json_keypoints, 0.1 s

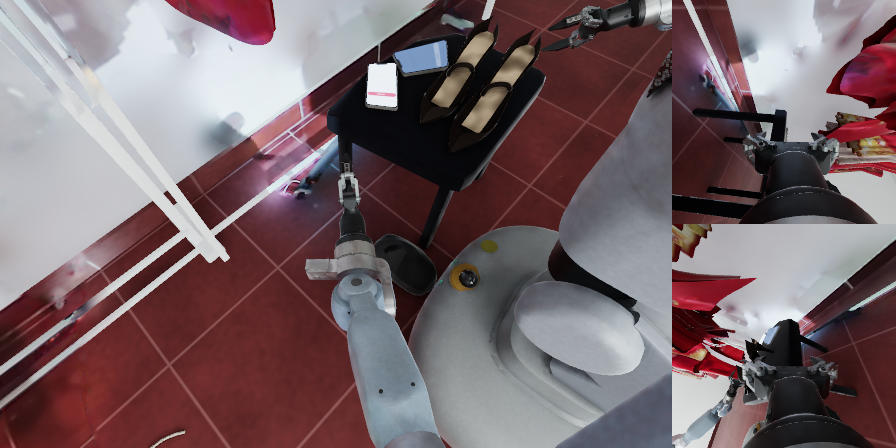R 289 -578 459, 74 55 -38, 0 -56 -83, 104. L 453 11 431, 66 -75 -5, 8 1 100, 104. Camera 164 375 1040, 33 -35 -88, -78 -62 -4
{"right": {"points": [200.0, -644.4, 504.6, 289.3, -543.4, 510.4, 289.0, -612.8, 408.1]}, "left": {"points": [373.9, 101.3, 436.3, 457.6, 11.4, 492.3, 448.1, 10.8, 369.1]}}

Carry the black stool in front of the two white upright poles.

{"right": {"points": [200.1, -645.0, 497.0, 291.6, -546.1, 505.6, 288.8, -611.7, 400.9]}, "left": {"points": [371.8, 86.5, 429.3, 457.4, -1.6, 485.4, 449.0, -1.4, 362.0]}}
